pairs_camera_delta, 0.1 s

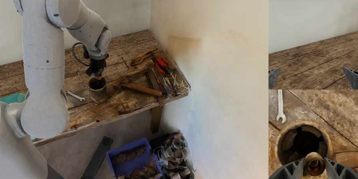R -174 -68 940, -11 55 83, 50 -69 52, 24. L -988 175 660, 14 -59 79, 99 12 -9, 83. Camera 846, 0 -61 -79

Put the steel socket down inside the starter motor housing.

R: position x=-16 y=+8 z=-8 rotation rx=-0.2 ry=-2.4 rz=-2.5 grip=-24
